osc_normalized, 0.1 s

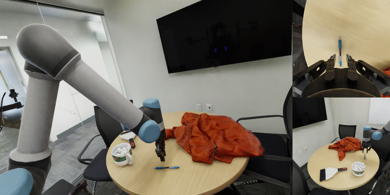R 502 -158 80, 0 1 -100, 95 32 0, 32. Camera -19 -514 561, 79 56 -25, 52 -82 -23

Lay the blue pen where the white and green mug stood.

[-0.001, 0.003, 0.000, 0.003, 0.002, -0.001, 0.25]
